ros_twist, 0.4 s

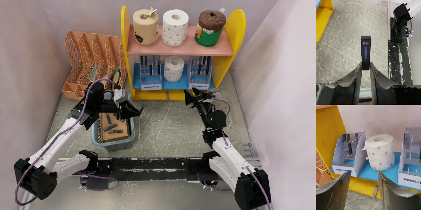R 304 -193 281, 89 36 29, 42 -88 -20, 46. L 184 58 273, 6 -98 -20, -99 -8 11, 12. Camera -178 -8 951, 51 -3 -86, -1 -100 3

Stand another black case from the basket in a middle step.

right_twist: {linear: {x: -0.083, y: 0.070, z: 0.010}, angular: {x: 0.16, y: -0.01, z: 0.44}}
right_gripper: {position: 0.046}
left_twist: {linear: {x: 0.000, y: -0.031, z: 0.006}, angular: {x: -0.19, y: 0.24, z: -0.05}}
left_gripper: {position: 0.000}
